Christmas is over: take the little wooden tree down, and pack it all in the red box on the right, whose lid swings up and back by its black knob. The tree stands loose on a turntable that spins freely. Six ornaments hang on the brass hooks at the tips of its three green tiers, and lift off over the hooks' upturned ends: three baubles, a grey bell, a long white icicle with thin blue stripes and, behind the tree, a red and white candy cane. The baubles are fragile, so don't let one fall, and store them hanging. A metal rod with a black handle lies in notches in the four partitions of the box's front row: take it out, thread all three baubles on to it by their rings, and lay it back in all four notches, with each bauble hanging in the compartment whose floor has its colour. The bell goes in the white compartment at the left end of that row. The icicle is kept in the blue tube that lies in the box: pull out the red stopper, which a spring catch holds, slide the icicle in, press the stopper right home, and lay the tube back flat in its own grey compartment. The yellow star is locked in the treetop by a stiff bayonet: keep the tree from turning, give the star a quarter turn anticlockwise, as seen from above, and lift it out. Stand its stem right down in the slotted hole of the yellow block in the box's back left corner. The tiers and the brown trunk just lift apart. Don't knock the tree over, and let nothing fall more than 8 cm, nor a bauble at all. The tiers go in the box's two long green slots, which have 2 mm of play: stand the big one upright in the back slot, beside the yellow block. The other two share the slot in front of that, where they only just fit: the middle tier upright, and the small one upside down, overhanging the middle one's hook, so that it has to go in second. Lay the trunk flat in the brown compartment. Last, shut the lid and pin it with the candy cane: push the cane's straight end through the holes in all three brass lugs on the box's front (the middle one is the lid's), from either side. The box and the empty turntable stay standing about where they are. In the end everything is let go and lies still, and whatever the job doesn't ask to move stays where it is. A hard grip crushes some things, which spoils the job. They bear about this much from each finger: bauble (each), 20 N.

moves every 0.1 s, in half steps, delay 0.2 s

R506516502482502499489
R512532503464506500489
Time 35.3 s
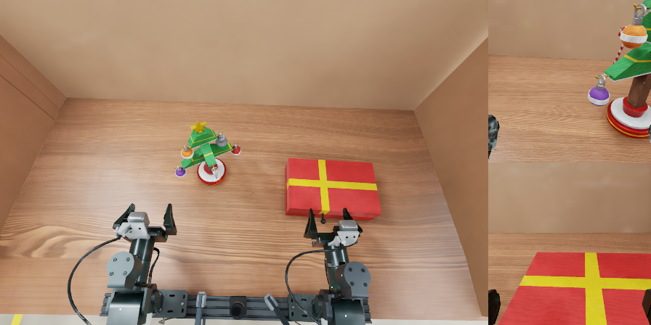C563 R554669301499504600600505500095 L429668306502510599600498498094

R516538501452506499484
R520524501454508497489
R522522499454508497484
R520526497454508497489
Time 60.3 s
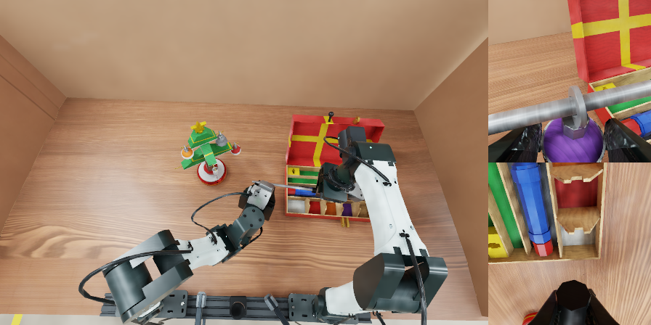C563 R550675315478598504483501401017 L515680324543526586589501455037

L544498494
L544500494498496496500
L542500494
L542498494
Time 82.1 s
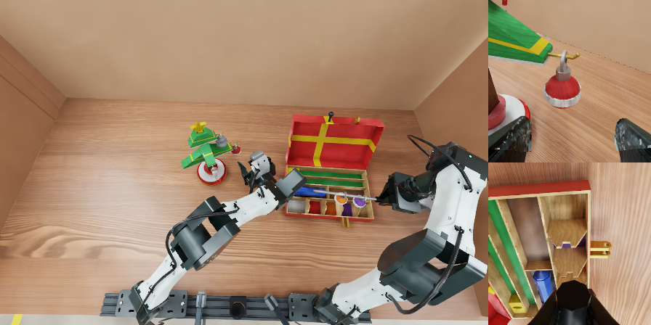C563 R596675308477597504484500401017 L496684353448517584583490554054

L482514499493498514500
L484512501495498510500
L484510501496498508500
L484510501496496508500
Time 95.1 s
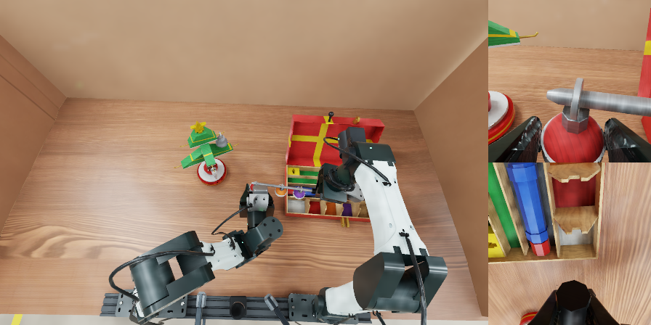C563 R550675315477597503484500401017 L504681325500516599600500500037

L512500497
L508500500
L510502499
L516502497
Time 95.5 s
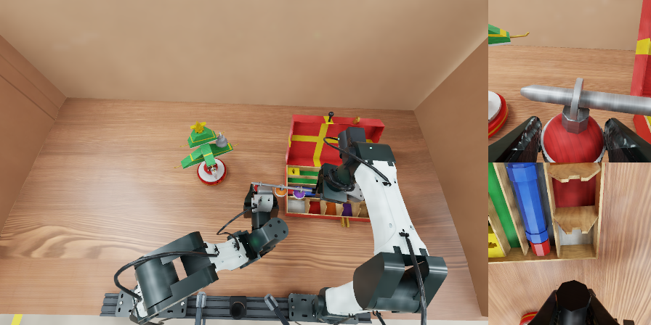C563 R550675315477597503484500401017 L507681325500516599600499500037

L514502497
L508502500
hold
hold
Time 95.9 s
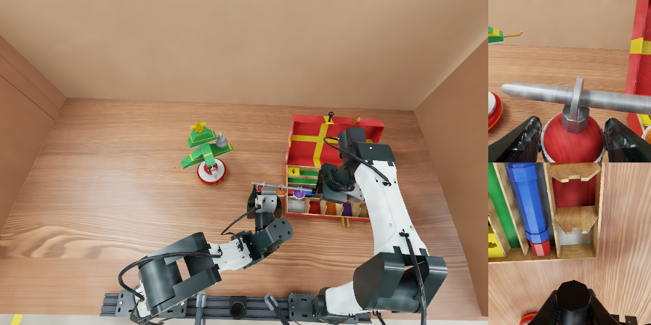C563 R550675315477597503484500401017 L510681324500516599600499500037

hold
hold
L498502500498498500512
L498502500498500500512
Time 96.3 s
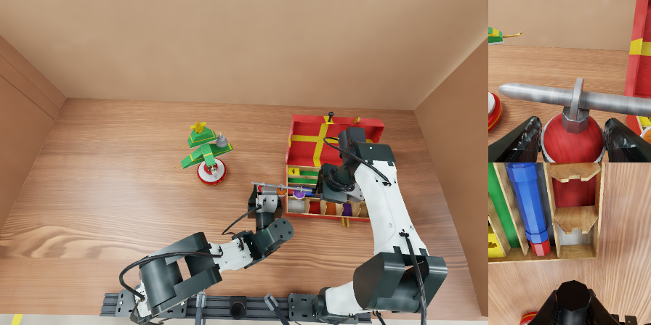C563 R550675315477597503484500401017 L510681325500516599600499500037

L500498500500500498506
hold
hold
hold
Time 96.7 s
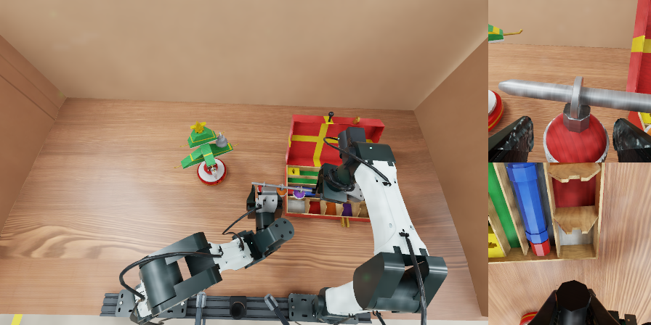C563 R550675315477597503484500401017 L510682324500517599600500500048

L499494482
L498492466
L497490450
L491484446
L484480459
L481478473502496494500
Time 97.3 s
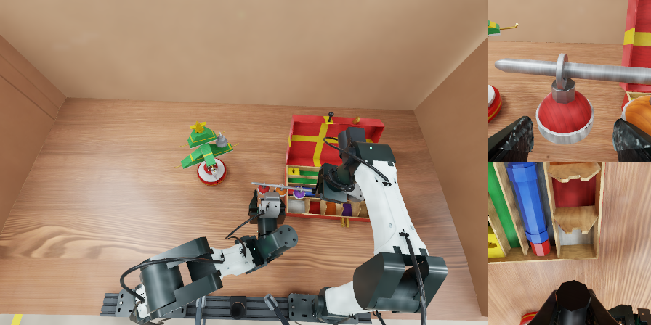C563 R550675315477597503484500401017 L512682318501518598600502498048

R530500506 L483484487500506498500
R559500513 L488488493500518500500
R579500520 L494490494498526504500
R589494517506494498500 L502496494495538510500
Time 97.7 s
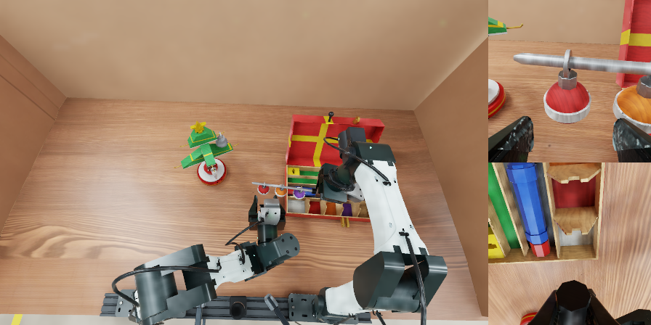C563 R553676315477597502483498402017 L511680315504516599600497497048

R589490507506488498500 L508496494495546512500
R564488501506486498500 L506496498495538512500
R566488498506486500500 L510498495495542514500
R574490492506486500500 L514498493495548510500
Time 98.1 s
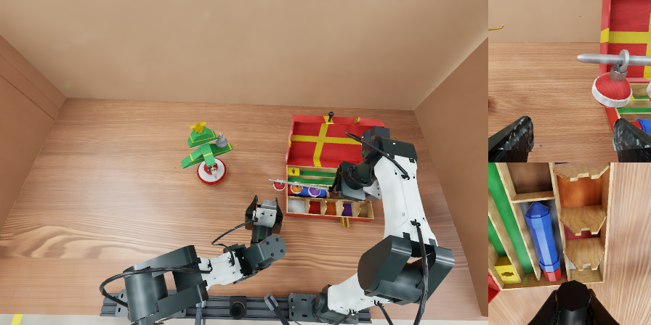C563 R566677316478597502482498402017 L512680314520519596598499480048

R560490495506488500500 L508496494496538508500
R564490493506488500500 L514496491496542508500
R571488488504488500500 L515496487496548508500
R560490493506490500500 L507494490498540506500
